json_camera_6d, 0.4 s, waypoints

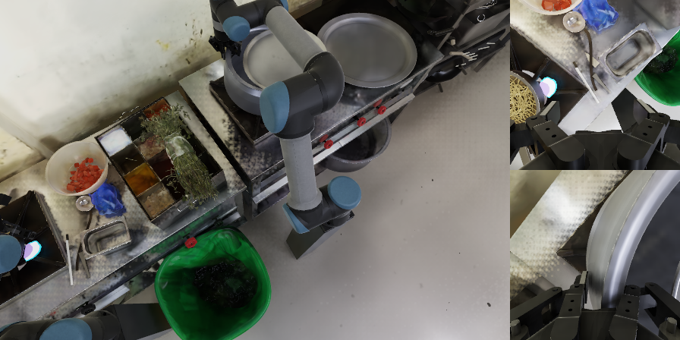R -114 -464 1251, 0 38 92, 98 20 -8, 14. L -686 179 895, 1 37 93, 97 21 -10, 85. Camera 1214, 0 -39 -92
{"right": {"position": [-0.114, -0.464, 1.251], "rotation": [0.210, -0.904, 0.373, 0.978, 0.196, -0.076], "gripper": 0.014}, "left": {"position": [-0.686, 0.179, 0.895], "rotation": [0.236, -0.904, 0.357, 0.972, 0.215, -0.099], "gripper": 0.085}}

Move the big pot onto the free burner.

{"right": {"position": [-0.116, -0.453, 1.279], "rotation": [0.212, -0.901, 0.378, 0.977, 0.196, -0.080], "gripper": 0.000}, "left": {"position": [-0.686, 0.179, 0.895], "rotation": [0.236, -0.904, 0.357, 0.972, 0.215, -0.099], "gripper": 0.085}}
